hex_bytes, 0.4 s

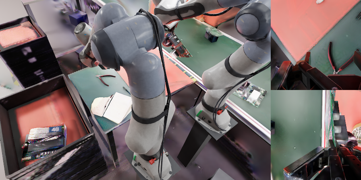R 234 616 994, 40 89 23, -73 46 -51, 4. L -164 759 876, 29 90 32, -17 38 -91, 81. Camera 940, 0 76 65, 100 0 0

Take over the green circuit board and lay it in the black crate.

7339A466C6307D677EFFF94180F76098D88A739171
